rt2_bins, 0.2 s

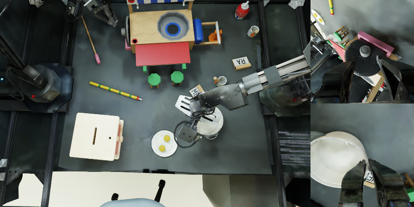R -98 -109 51, 0 0 -100, 42 91 0, 4. L 235 196 127, -52 -54 -66, 77 5 -64, 39. Camera -239 26 818, 22 1 -97, 2 -100 -1

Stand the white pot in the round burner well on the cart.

0 131 128 148 127 128 129 255 128 128 128 128 128 128 86
